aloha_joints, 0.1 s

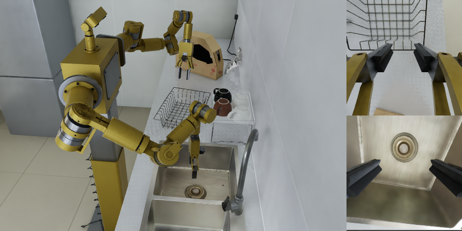R joints -32 76 49 -70 43 111 38, 444 -185 -9, 0 0 -100, 19 -98 0, 89. L joints 15 33 -53 -104 -101 123 37, 344 472 167, -6 -21 -98, -98 21 1, 43. Camera 465 -1313 1093, -9 82 -56, 99 10 0
[0.269, 0.570, -0.933, -1.821, -1.771, 2.138, 0.644, 0.48, -0.560, 1.331, 0.849, -1.215, 0.752, 1.936, 0.661, 0.98]

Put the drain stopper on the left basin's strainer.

done
